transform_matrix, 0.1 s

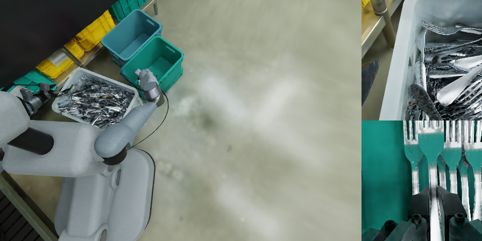R 603 -147 65, 22 19 -96, 80 -60 6, 9. L 415 339 374, 78 -20 -60, -24 -97 1, 101. Camera -36 -482 1365, 25 1 -97, 5 -100 0
right matrix: 0.560 0.799 0.219 0.603 0.778 -0.598 0.192 -0.147 0.284 0.063 -0.957 0.065; gripper: 0.009
left matrix: 0.583 -0.243 0.775 0.415 -0.137 -0.970 -0.201 0.339 0.801 0.011 -0.599 0.374; gripper: 0.101

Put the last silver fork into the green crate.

right matrix: 0.560 0.800 0.214 0.601 0.783 -0.596 0.179 -0.150 0.270 0.067 -0.960 0.045; gripper: 0.000
